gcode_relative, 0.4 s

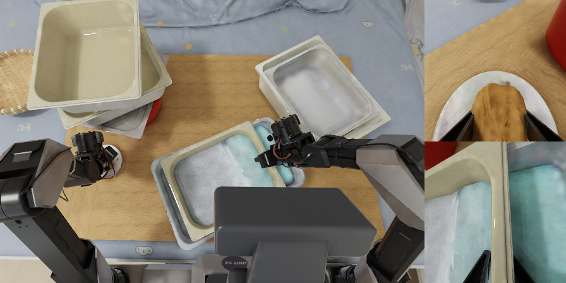R 322 -106 84, 8 43 -90, 39 -85 -37, 16. L 332 437 33, 33 32 -89, 71 -71 1, 45. Camera 178 52 763, 29 0 -96, -1 -100 0

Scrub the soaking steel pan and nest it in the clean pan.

T1 G91 G1 X0.2 Y-1.2 Z-0.6 A-0.5 B0.0 C-0.1 S0.0
T2 G91 G1 X-5.7 Y-5.8 Z43.1 A-0.4 B-0.4 C0.0 S28.5
